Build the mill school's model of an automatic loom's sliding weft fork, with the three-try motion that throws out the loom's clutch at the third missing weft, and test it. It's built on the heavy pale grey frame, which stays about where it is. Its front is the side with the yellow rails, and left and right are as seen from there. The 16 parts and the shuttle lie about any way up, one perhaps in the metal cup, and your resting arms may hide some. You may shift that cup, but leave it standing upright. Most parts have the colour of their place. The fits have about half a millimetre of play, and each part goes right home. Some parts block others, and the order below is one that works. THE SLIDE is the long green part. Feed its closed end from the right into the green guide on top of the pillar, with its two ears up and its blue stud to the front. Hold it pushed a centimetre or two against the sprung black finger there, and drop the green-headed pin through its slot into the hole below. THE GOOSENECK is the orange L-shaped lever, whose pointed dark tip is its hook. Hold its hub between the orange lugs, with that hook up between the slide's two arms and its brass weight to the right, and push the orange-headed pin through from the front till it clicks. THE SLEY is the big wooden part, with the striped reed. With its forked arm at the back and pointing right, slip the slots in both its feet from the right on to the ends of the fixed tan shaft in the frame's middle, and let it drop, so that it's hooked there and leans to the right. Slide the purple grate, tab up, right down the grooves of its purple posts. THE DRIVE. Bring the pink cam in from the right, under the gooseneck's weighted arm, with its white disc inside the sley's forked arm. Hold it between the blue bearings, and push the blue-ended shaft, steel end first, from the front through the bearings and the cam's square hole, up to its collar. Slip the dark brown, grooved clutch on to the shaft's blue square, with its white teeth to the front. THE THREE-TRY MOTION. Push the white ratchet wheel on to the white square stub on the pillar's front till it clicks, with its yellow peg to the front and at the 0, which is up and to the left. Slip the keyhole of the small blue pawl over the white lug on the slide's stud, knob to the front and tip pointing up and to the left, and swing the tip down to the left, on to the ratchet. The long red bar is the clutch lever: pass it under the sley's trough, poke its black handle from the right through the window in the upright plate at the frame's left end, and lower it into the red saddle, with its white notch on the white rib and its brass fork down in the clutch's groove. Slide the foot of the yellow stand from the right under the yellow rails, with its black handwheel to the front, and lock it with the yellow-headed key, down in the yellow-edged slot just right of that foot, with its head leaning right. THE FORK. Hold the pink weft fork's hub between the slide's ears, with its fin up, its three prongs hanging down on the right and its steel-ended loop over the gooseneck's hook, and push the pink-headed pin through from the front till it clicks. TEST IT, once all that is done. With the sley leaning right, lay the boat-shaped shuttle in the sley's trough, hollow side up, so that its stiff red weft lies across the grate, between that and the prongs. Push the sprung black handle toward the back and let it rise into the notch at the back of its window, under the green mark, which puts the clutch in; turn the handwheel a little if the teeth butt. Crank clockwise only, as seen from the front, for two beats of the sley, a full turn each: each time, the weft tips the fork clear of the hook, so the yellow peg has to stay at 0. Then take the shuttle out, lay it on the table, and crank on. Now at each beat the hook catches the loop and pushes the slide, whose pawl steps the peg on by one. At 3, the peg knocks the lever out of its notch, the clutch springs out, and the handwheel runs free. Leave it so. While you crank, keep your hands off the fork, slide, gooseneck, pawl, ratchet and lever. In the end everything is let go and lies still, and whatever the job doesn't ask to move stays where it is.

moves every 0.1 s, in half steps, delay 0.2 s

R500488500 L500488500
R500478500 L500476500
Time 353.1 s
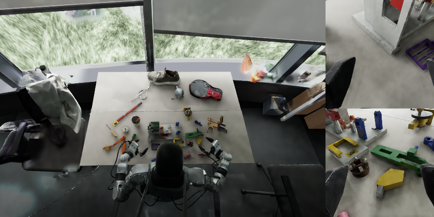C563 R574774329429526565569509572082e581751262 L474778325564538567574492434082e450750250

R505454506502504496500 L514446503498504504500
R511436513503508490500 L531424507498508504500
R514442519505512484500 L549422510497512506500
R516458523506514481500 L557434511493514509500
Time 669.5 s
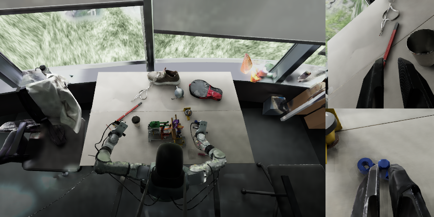C563 R575784367514547587598503482011e585735293 L444749354524542587576548456015e436702281

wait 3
R500488500
R500474500
R487454493501492486491
R472442484502484476491
R460444478501476464491
R457454474499474462491
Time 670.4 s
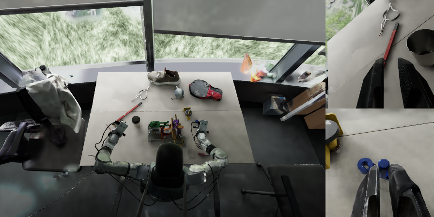C563 R575776366515545588599496485011e586731293 L444749354524542587576548456015e436702281

R455458472498472460491
R457460472498472460490
R457462472498472460490
R459464472499474462490
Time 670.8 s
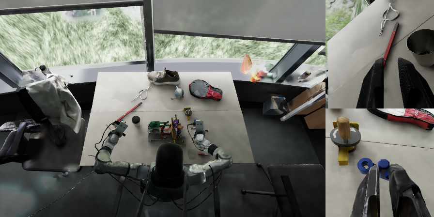C563 R568767362512542590596473500011e589724292 L444750354524542587576548456015e436702281

R459466472497474462490
R459468472496474460490
R461470471494472460490
R461472471494472460490
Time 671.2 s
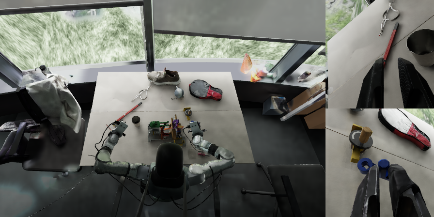C563 R561759358507539592586451514011e589718291 L444750354524542587576548456015e436702281

R463474473494472460490
R461476473494472460490
R465478473492472461491
R465480473491472463490
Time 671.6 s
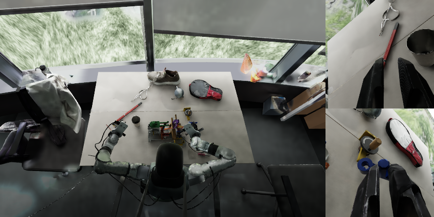C563 R554752355500540592569433529011e589713292 L444749354524542587576548456015e436702281

R463482473489472463490e491488513
R463482473491472463490e488488517
R460480476493470465491
R462480477493470465490
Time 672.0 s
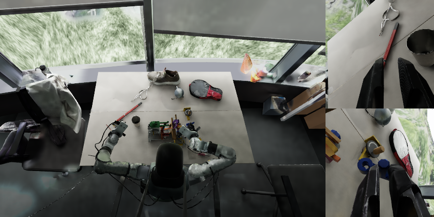C563 R549748351495544590549423540011e587709294 L444749354524542587576548456015e436702281

R462486477491468465490
R462488477489468465490
R464490477489470467490
R464492477489470467490
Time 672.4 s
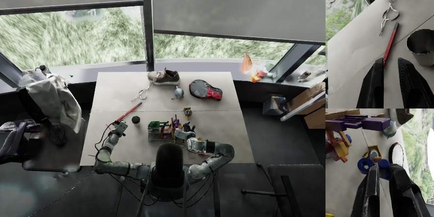C563 R540743347486549586519416551011e583704298 L444749354524542587576548456015e436702281

R464494479491468467490
R464494481493468468491
R462492483495466470490
R462494483495466470490
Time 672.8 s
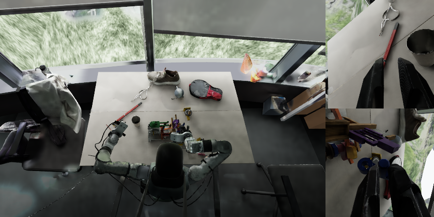C563 R533741342479557579492418557011e579699301 L444750354524542587576548456015e436702281

R463498485497464472491
R463502485497464472491
R461506486498462474491
R461508486498460474491
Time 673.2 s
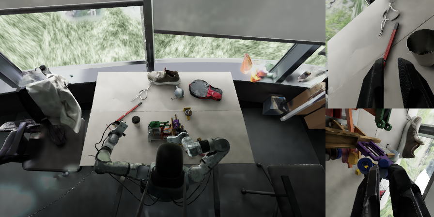C563 R526740339472562573467422554011e575694302 L444750354524542587576548456015e436702281

R461512486500458476491e482474498
R461516486502458478491
R463522485504460478490
R465524489506460479490
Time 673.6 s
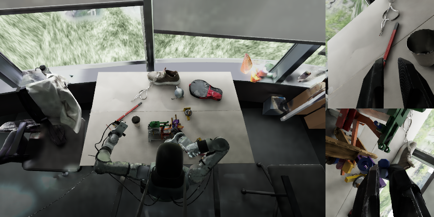C563 R518741335463567564443429541011e572691302 L444750354524542587576548456015e436702281

R465524493508460481491
R465524495510460483490
R468526497513462485490
R474524500513468487490
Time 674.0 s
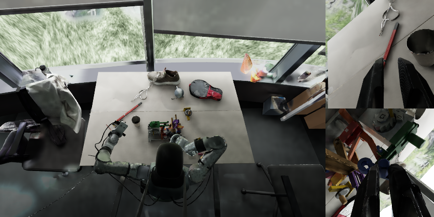C563 R511745332455569557428435522011e569689304 L444750354524542587576548456015e436702281

R478520504513474489490
R488514505507486493490
R491510509508490495490
R491510511506490495490
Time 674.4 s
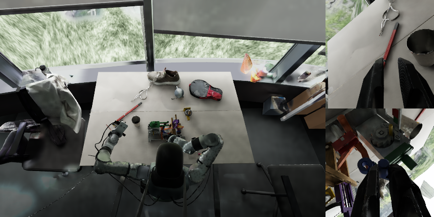C563 R507749331450568553421438505011e565689306 L444750354524542587576548456015e436702281

R489514511507488493490
R489514511505488493490
R489514511505488493490
R495512511506492495490
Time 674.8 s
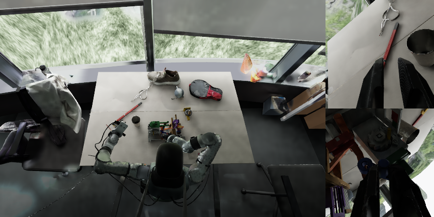C563 R505750332447568551420440497011e563689307 L444750354524542587576548456015e436702281

R499508506504496496490
R503506506
R503504506
R503504506
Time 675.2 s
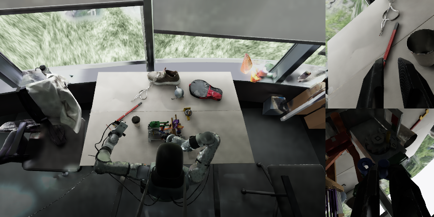C563 R504751332446568550419442492011e562689308 L444750354524542587576548456015e436702281

R502504504
R502504504
hold
hold
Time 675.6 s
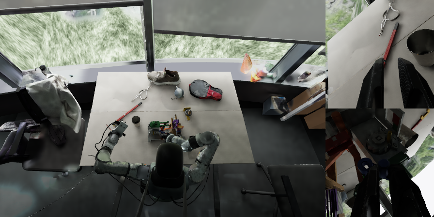C563 R504751333447568550419442492011e561689308 L444750354523542587576548456015e436702281

hold
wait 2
R500500504
R503500508
R503500508498500498490
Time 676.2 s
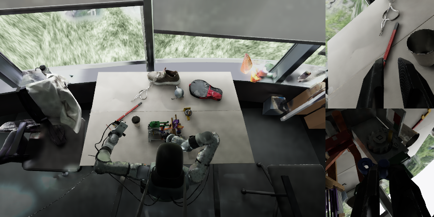C563 R504751333447568551419442492011e561689308 L444750354523542587576548456015e436702281

R503500510
R503500510496500500491
R503496510
R501496508
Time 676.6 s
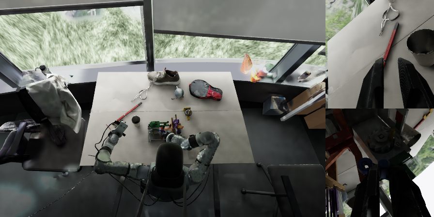C563 R504752335448569550418443493011e562690308 L444750354523542587576548456015e436702281

R499496506
R499496508
R499496508
R499496508
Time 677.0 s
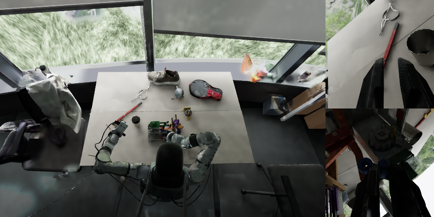C563 R505752336447569549418443494011e562690308 L444750354523542587576548456015e436702281

R501496510
R501496510
R501498510
R501498512
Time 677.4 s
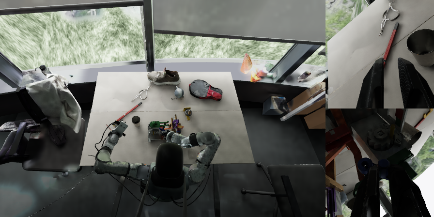C563 R504752337447569549418443493011e562690308 L444750354523542587576548456015e436702281

R501500512
R501500512
R501500512
R501500512
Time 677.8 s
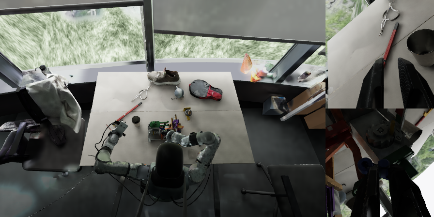C563 R504752338447569549419442493011e562690308 L444750354523542587576548456015e436702281

R501500512
R501500510
R501500506
hold
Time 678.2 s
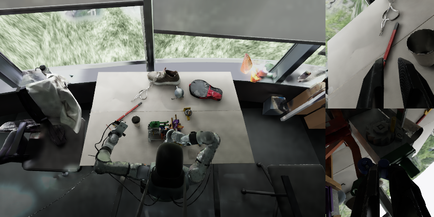C563 R504752340447569549419442493011e562690308 L444750354523542587576548456015e436702281

hold
hold
R500502500501500484491
R498506500501500470490
R496506500501502462490
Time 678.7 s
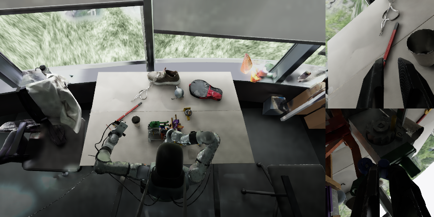C563 R504752340448570549417444492011e560689308 L444750354523542587576548456015e436702281

R498506500501504462490
R500500500500500500491
R500500500500500500491
hold
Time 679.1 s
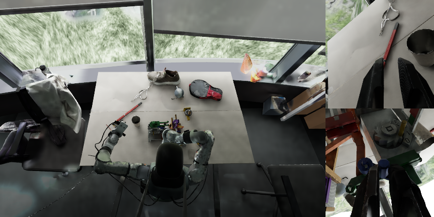C563 R503753340462578550408461491011e554687308 L444750354523542587576548456015e436702281

R500500500501500492491
hold
R502498498
hold
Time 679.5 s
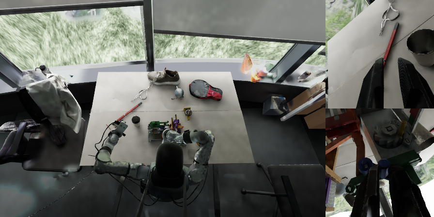C563 R503753340462577550408461490011e554687308 L444750354523542587576548456015e436702281

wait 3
R500496498498502504491
R500496500499504508491
R498494500499504510491
R498496502499504510491
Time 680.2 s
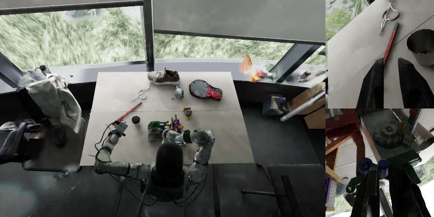C563 R503752340461577550409460491011e554687308 L444750354523542587576548456015e436702281

R498496502501502508490
hold
hold
hold
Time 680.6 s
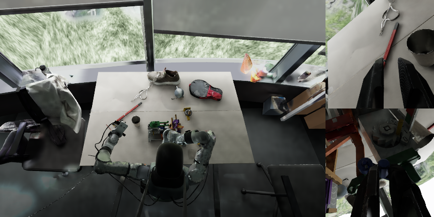C563 R503752340459576550410457493011e555687308 L444750354523542587576548456015e436702281

R498502502501500488490
R496504500502502474490
R496506500503502466490
R496506502501502464490
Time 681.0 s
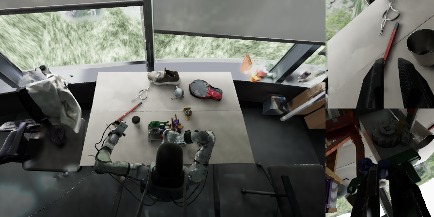C563 R503753340464578551408463492011e553686308 L444750354523542587576548456015e436702281

R496506502501502464490
R496504502501502464490
R496504502501502464490
R496504500501500464490
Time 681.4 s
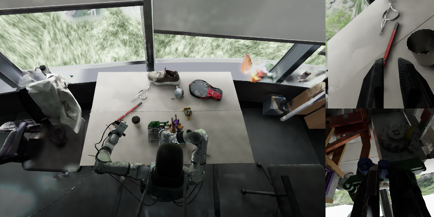C563 R502754340483584552402484492011e543685308 L444750354523542587576548456015e436702281

R496504500503500464490
R498504502503500464490
R498506500503502464490e458518500
R500506500501502464490
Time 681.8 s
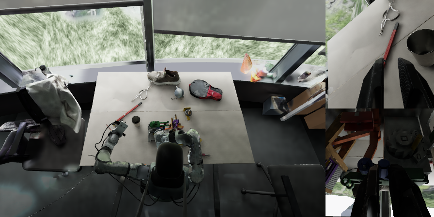C563 R501756340502585553401508491011e534686307 L444750354523542587576548456015e436702281

R500506500501500462490
R500506500501500462490
R500506502503500462490
R500506502503500462490
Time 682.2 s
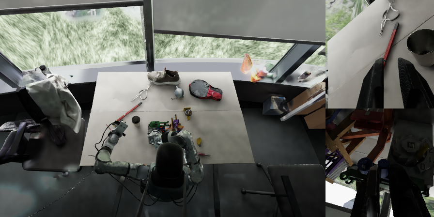C563 R501757340521581555405530492011e526690306 L444750354523542587576548456015e436702281

R500506502501500462490
R500504502501502464490
R500502502500502478490
R498498502501502490490
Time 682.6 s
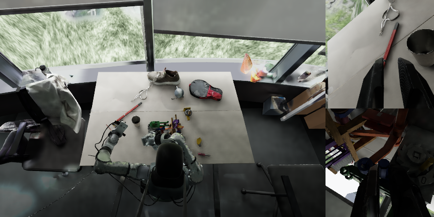C563 R502759340540573556415552493011e519696305 L444750354523542587576548456015e436702281

hold
R500500500500500500490
hold
hold
